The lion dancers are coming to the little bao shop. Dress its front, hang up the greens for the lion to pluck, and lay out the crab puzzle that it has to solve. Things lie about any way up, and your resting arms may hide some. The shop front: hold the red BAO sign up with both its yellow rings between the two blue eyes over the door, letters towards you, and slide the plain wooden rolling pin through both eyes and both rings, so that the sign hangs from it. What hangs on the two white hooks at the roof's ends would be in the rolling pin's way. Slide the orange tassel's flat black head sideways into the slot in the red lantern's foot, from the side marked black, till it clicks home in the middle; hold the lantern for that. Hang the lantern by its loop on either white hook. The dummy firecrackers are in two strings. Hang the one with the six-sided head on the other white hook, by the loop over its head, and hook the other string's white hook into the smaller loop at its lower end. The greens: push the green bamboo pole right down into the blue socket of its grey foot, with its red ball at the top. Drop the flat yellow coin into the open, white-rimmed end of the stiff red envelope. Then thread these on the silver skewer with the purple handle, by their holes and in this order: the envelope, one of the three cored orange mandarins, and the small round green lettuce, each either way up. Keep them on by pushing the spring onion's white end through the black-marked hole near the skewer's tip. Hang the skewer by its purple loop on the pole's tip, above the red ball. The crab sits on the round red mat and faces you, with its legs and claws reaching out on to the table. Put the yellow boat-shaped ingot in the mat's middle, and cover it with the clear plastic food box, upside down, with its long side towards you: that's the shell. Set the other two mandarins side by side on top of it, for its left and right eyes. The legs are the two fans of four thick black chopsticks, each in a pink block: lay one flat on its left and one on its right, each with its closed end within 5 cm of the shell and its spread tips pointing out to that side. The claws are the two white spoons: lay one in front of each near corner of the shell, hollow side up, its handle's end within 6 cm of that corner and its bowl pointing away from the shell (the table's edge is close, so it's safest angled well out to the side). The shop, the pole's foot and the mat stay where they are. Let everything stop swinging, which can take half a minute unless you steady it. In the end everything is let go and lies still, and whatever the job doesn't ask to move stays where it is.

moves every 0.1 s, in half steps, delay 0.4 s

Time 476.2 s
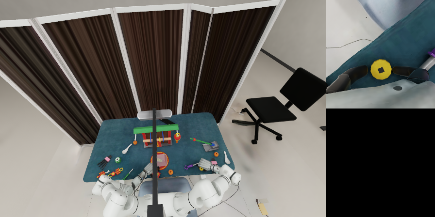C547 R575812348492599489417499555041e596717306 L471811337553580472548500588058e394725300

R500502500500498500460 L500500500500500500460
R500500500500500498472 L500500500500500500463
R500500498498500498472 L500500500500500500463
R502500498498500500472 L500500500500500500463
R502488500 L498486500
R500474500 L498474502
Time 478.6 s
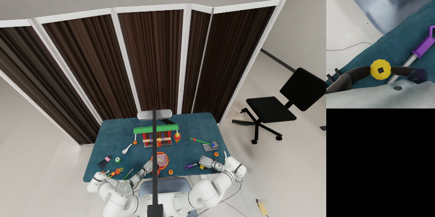C547 R573795347489598485417499555033e600698312 L471798338549584475552495585042e389717302

R486456493494500506490 L506484500514508505490
R486456493494500506490 L506482500512508503490
R479444488489502509490 L506478502516512507490
R477430490489500509490 L508472503521514508490
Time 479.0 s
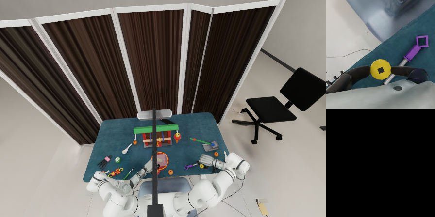C547 R570784345484596479417498555033e599688314 L472794339543588482559488580042e389715303

R486458493494500506490 L506484500514508503490
R484458495496500506490 L506484500512508503490
R477446490489502509490 L506478502518512507490
R471430492489500511490 L510472505521514508490
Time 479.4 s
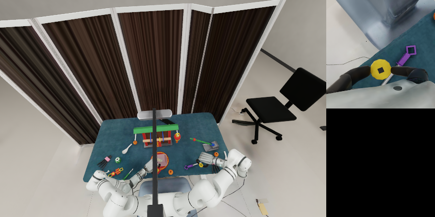C547 R567774343478594472417497556033e598678315 L474790339538592489565482574042e389714304

R484458495493500508490 L506484500512508505490
R480460495493500508490 L506484500512508503490
R473448492489500509490 L506478502518512505490
R466432493489500511490 L508472503521514508490
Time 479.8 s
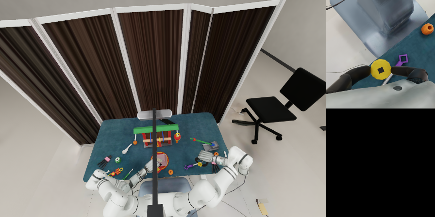C547 R562763342472590467418496557033e596670314 L475786340533594497571477567042e389712305

R480460497493500508490 L506482500512508505490
R478462496493500508490 L506484500512510503490
R468450494489502511490 L506478502518512505490
R460436495489500513490 L508474505521514508490
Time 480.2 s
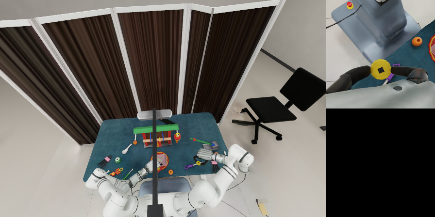C547 R557753340466586461418494558033e594663314 L476782341530595506576473558042e389711306

R476462496493500508490 L506484500512510503490
R474464498493500508490 L506482500514510503490
R464454495487502511490 L506478504520512505490
R456442497489500513490 L508472505520514505490
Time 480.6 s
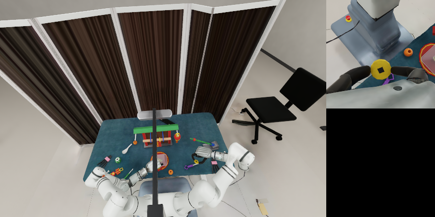C547 R551743339460580455420492559033e591657312 L478777341527595514582470549042e389708307

R474464498493500508490 L504484500512510505490
R470466498493500510490 L506484500514510505490
R458458497487502513490 L508478501518514505490
R448448500487502515490 L510472503520516505490
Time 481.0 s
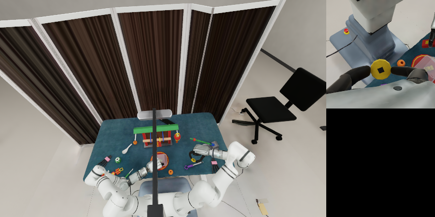C547 R545734339454573450421491560033e588652311 L479773342525594523586467539042e389706309

R468468502493500510490 L504484502512508503490
R466470501493500512490 L504484502514510503490
R454464503487502515490 L508476503518514503490
R442454504487502517490 L508472505522516506490
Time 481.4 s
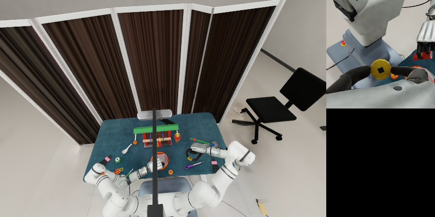C547 R537726338447565445422489562033e586648309 L480769343524592531590467528042e389703311

R464472501493500510490 L504484502514508505490
R462476503493500512490 L504484502514510505490
R447470506487502517490 L508478503516514503490
R433464505484500521490 L508472505522516504490
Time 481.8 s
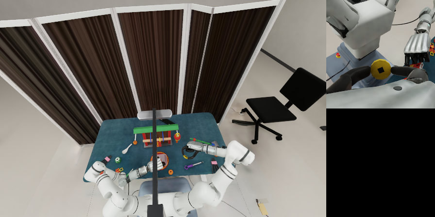C547 R529718339441555441424487564033e584646309 L482764343525589539593467517042e390699312

R460480503491500511490 L504482502514510503490
R458484505491500511490 L506482502514510505490
R443480510487502517490 L508476505518514505490
R433476509484500521490 L510472505520516503490
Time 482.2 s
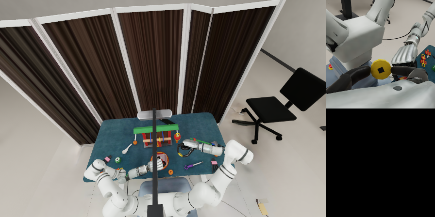C547 R519712340435544438426484566033e582645310 L483760344526584547595468505042e391696314

R431488511484500521490 L508472507522516504490
R429496515484500523490 L508470505522516506490
R429500515484500523490 L510470505522518506490
R457502507491500513490 L512464505526520506490
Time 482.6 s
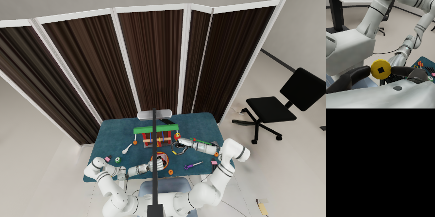C547 R509707342430532436429481568033e580646314 L484756345527580554596471494042e392691316

R484502499496498504490 L514458507530524506490
L514454507530526506490
L513456509531526508490
L514454507531526508490
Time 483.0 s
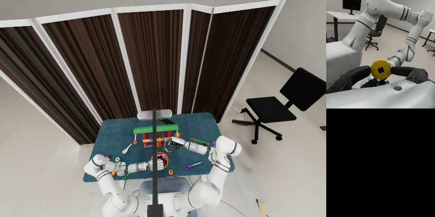C547 R495706345426515434433477570033e577653322 L487749346532571563595478476042e395685318

L514454507530528506490
L514454507530528506490
L514454505531528508490
L514458505527526508490
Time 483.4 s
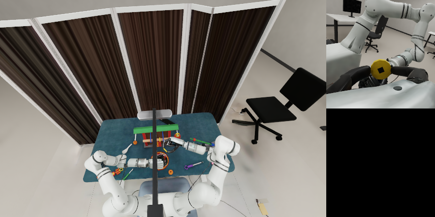C547 R495706345426514434432478570033e577654323 L489741347540560570590489458042e398677320

L512464505524522506490
L510472503518518503490
L504484500510510503490
L504486502508508503490
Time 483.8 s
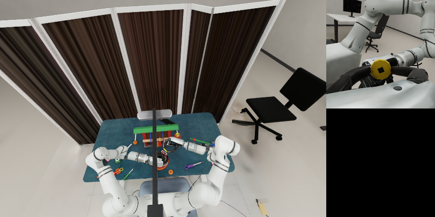C547 R495706345427514434432478570033e577654323 L492731349552546572579505440042e403669321

L504486502510508503490
L504486502510508503490
L502488500508508503490
L504488502508508503490
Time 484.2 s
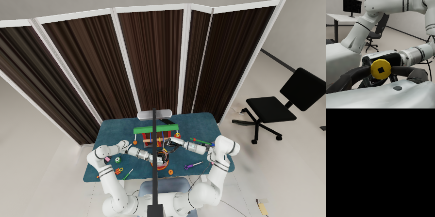C547 R495706345427514434432478570033e577654323 L493727349557541571574512434042e406666321

L504488502508508503490
L504488502508508503490
L502494500504504500490
hold
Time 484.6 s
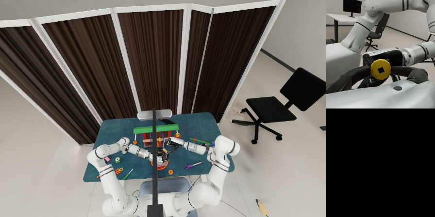C547 R495706345427514434432478570033e577654323 L494725350560538571570517431042e407664321

hold
hold
R502504502
R504508504498502502490
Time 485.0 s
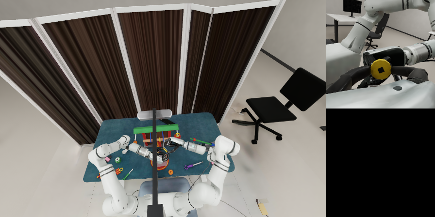C547 R495706345427514434432478570033e577654323 L495723350562536570568521429042e409663322

R506512506498504504490
R504508506
R502502504
hold
hold
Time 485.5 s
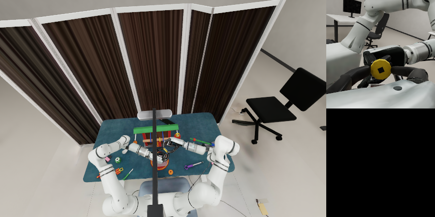C547 R495707345426513434433478571033e577655324 L495723350562536570568521429042e409663322

hold
R502504502
R502510504
R502510504
R500508504
R500504502
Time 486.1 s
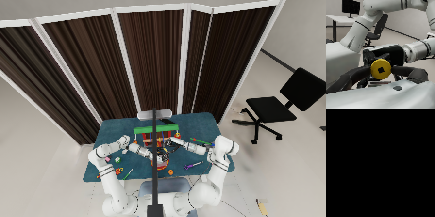C547 R496708346426512434434477571033e577656325 L495723350562536570568521429042e409663322

R498504500
R500502502
R504502502
R502504502
